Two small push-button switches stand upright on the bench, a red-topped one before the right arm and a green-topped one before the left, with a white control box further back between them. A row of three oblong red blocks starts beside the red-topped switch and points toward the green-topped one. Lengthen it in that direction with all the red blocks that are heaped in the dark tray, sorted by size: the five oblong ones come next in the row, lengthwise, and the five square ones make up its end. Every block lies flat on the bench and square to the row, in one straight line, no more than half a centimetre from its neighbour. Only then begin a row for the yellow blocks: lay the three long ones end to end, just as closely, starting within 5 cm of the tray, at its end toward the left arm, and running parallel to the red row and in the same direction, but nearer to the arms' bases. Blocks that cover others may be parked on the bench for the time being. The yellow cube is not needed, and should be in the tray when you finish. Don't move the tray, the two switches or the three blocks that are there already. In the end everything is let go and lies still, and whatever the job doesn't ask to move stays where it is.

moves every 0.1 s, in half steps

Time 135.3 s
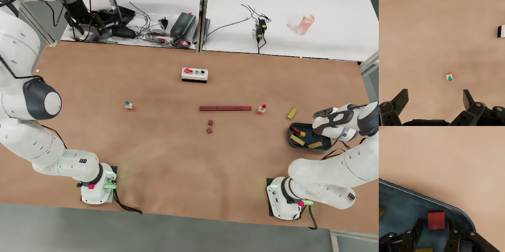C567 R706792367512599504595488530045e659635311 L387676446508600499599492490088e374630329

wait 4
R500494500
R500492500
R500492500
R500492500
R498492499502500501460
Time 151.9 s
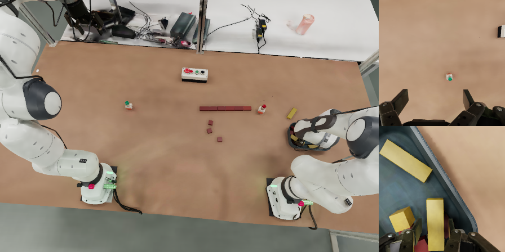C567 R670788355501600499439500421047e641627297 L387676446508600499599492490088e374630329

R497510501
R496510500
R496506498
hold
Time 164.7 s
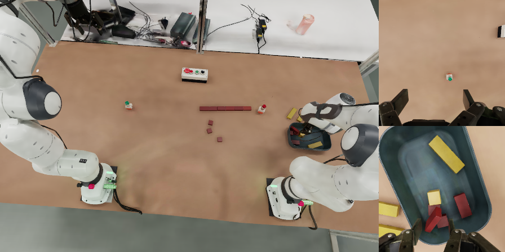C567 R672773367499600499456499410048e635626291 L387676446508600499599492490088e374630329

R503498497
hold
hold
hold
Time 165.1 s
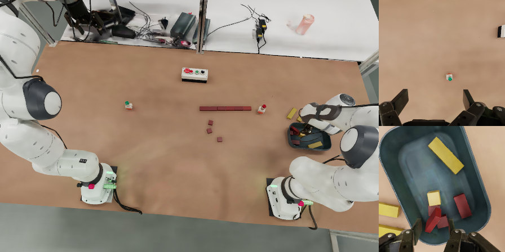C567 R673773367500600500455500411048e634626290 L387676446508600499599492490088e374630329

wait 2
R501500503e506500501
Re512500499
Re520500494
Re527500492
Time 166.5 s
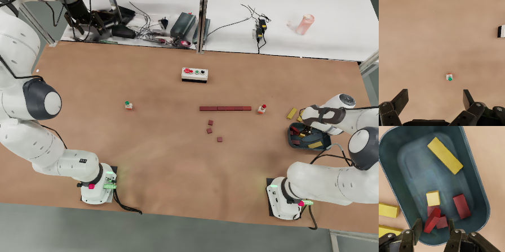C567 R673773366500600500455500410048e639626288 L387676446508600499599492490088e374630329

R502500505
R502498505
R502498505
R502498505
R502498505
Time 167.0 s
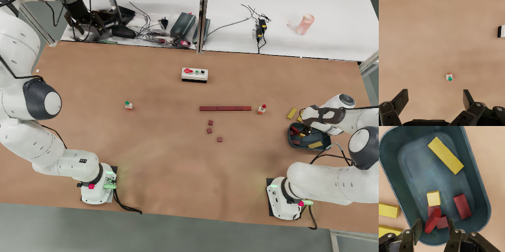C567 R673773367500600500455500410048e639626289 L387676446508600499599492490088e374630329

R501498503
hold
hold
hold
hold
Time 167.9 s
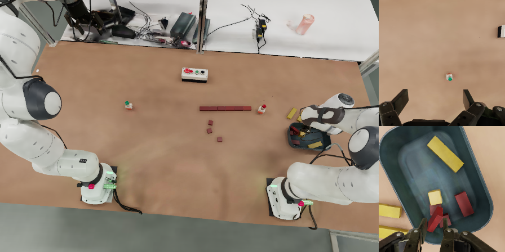C567 R672773368501600501451501413030e639626289 L387676446508600499599492490088e374630329

R482506505508520492500
R481506503508522491500
R480510500508522491500
R484510497508522491500
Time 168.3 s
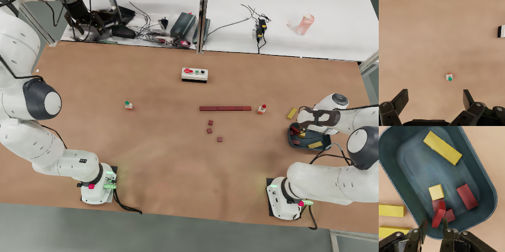C567 R670774371506600504442507419030e638626290 L387676446508600499599492490088e374630329

R486512498508522491500
R491512496508522492500
R491514496508522492500
R493514497508524492500
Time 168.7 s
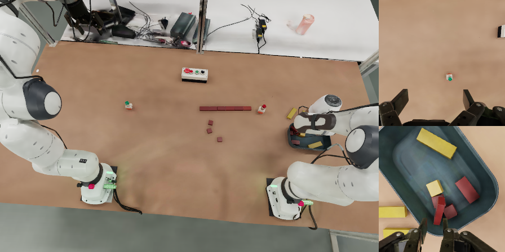C567 R668775373511599506433512427030e638626291 L387676446508600499599492490088e374630329

R495516498510524493500
R495518496510524493500
R499520493510524493500
R500518491507520494500
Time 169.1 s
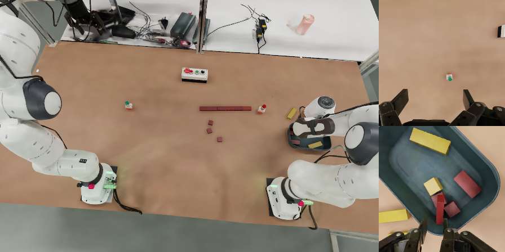C567 R667777374516598509425518436030e638627294 L387676446508600499599492490088e374630329

R500520489506516496500
R501520492503510497500
R503518493503508499500
R503518497
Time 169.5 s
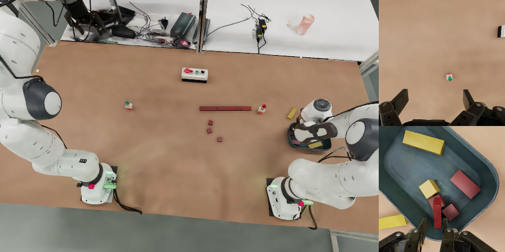C567 R667780373519598509422521440030e640627297 L387676446508600499599492490088e374630329

R504518500
R505516504
R505518504
R505520504
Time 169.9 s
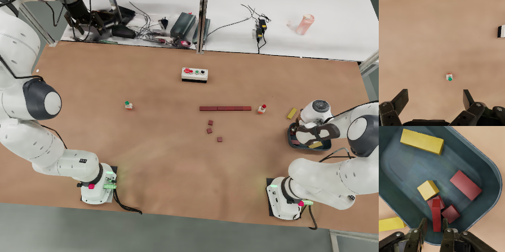C567 R668782373519598509423521440030e643628299 L387676446508600499599492490088e374630329

R505518504
R505518502
R505520504504504502500
R502518505504504500500
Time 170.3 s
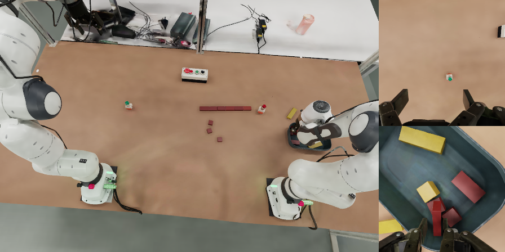C567 R669785373518598508423519439030e645629302 L387676446508600499599492490088e374630329

R500518504504504500500
R498516504503504497500
R498508499503504497500e470504519
R501500494503506497500e473500508
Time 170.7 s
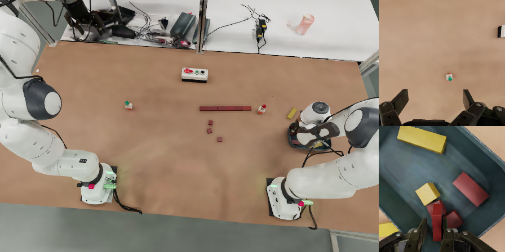C567 R670787373519598508423520439030e644630306 L387676446508600499599492490088e374630329

R498496495504506500500
R493496495504506502500
R488498493505506504500
R489502491504506506500
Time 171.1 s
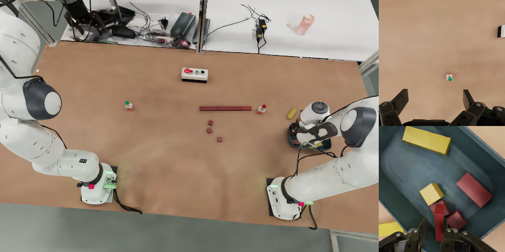C567 R671786373521597509424522439030e641630306 L387676446508600499599492490088e374630329

R490502489504508506500
R488502488502506505500
R485502489502506505500
R488500493501504503500
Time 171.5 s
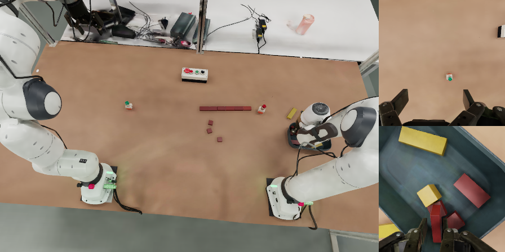C567 R670787372519598510423521440030e641630306 L387676446508600499599492490088e374630329

R491498496
R496496500
R497496501
hold
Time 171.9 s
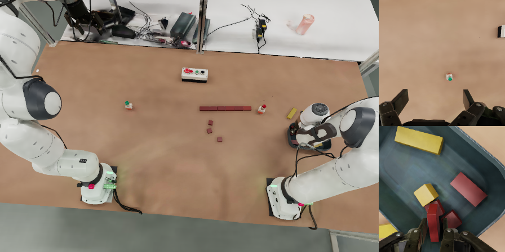C567 R669787372519598510422521441030e641630306 L387676446508600499599492490088e374630329

hold
hold
hold
hold
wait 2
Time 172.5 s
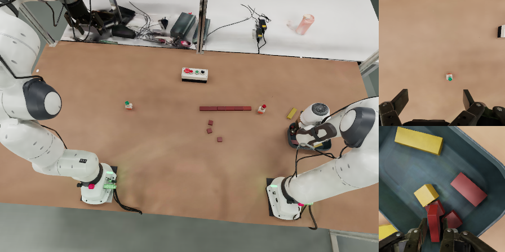C567 R669787372519598510422521442030e641630306 L387676446508600499599492490088e374630329

R498498499499498502471
R500498500499498502471
R500498500500498500471
R497498501500498500486
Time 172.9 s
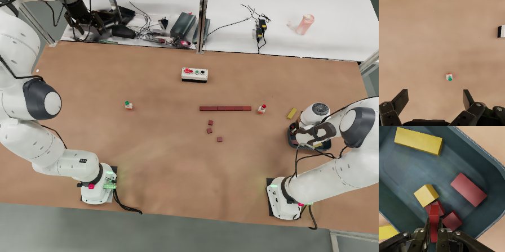C567 R670787372519598509421521442014e641630306 L387676446508600499599492490088e374630329

R497498501500498500486
R498498499500498500486
hold
hold
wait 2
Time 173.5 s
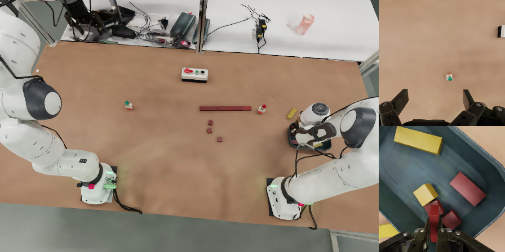C567 R669787372519598510422521442014e641629305 L387676446508600499599492490088e374630329

R496484494
R493468490
R487434485
R483404484
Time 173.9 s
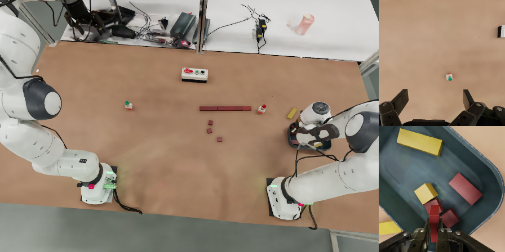C567 R668783371519598509423520440014e643628299 L387676446508600499599492490088e374630329

R463394499504498500490
R450396515506496501490
R417424549509488500490e495494432
R394454578507480499490e466496507
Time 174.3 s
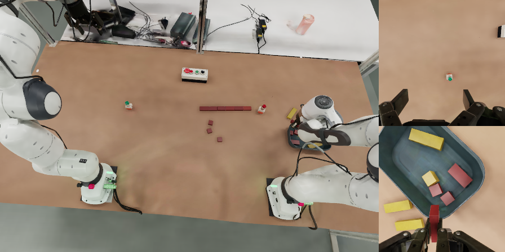C567 R659768376518597514425523438014e647626281 L387676446508600499599492490088e374630329

R371486601508474497490
R367510614506470496490
R365526629507468494490
R361540638507466494490
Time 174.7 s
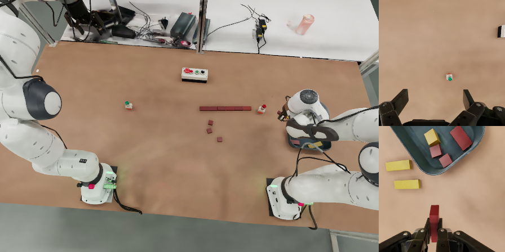C567 R639763389516596524438528427014e642626285 L387676446508600499599492490088e374630329

R349550630510462493490
R337556623510460493490
R324558597511460494490
R319556578512458492490
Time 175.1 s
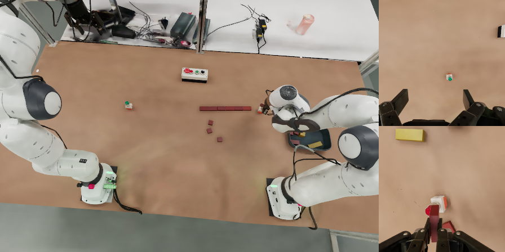C567 R615766402510594532455533417014e632628299 L387676446508600499599492490088e374630329

R315552552517456492490
R306548533519452491490e329546541
R297542514522450490490e316550511
R295540500525450489490e309556488
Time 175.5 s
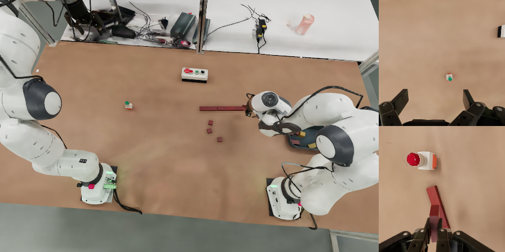C567 R587770401501592539476538411014e618631304 L387676446508600499599492490088e374630329

R304536493525452487490
R319532495525454487490
R326528498526458490490
R324526499526460492490
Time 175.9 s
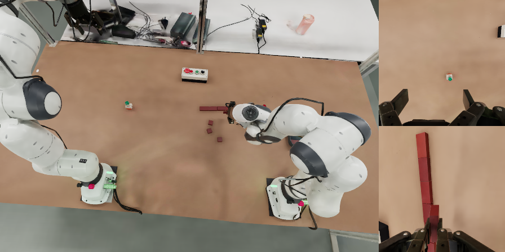C567 R559774394492589545500545411014e600636299 L387676446508600499599492490088e374630329

R322526498526464492490
R315530493525464493490
R314540491523468493490
R316548487522470494490
